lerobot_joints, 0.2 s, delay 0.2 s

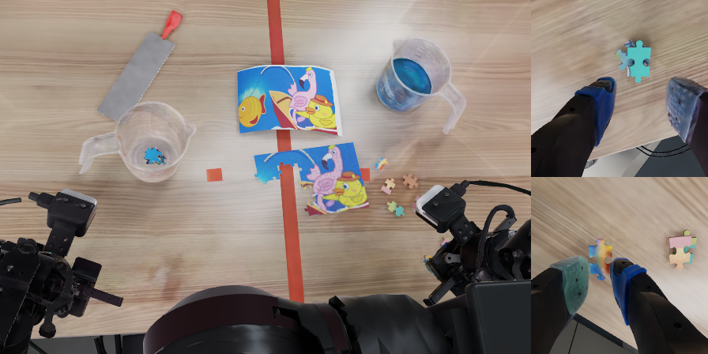R joints 5 59 -58 104 46 -11 -34, 150 -181 45, 14 13 -98, 63 -78 -1, 12. L joints 17 -61 21 88 -47 -9 35, 145 302 38, 19 -7 -98, -36 -93 0, 28. Camera 2 199 853, 31 -18 -93, -6 -98 17
{"right_j1.pos": 4.7, "right_j2.pos": 59.3, "right_j3.pos": -58.5, "right_j4.pos": 103.8, "right_j5.pos": 45.7, "right_j6.pos": -10.8, "right_j7.pos": -34.0, "right_grip.pos": 13, "left_j1.pos": 16.9, "left_j2.pos": -61.0, "left_j3.pos": 21.0, "left_j4.pos": 87.9, "left_j5.pos": -46.6, "left_j6.pos": -8.9, "left_j7.pos": 34.6, "left_grip.pos": 30}

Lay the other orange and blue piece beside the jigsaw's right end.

{"right_j1.pos": 12.8, "right_j2.pos": 47.6, "right_j3.pos": -59.1, "right_j4.pos": 99.4, "right_j5.pos": 42.5, "right_j6.pos": -12.1, "right_j7.pos": -43.2, "right_grip.pos": 10, "left_j1.pos": 13.6, "left_j2.pos": -57.4, "left_j3.pos": 23.4, "left_j4.pos": 82.4, "left_j5.pos": -43.5, "left_j6.pos": -11.5, "left_j7.pos": 32.3, "left_grip.pos": 30}
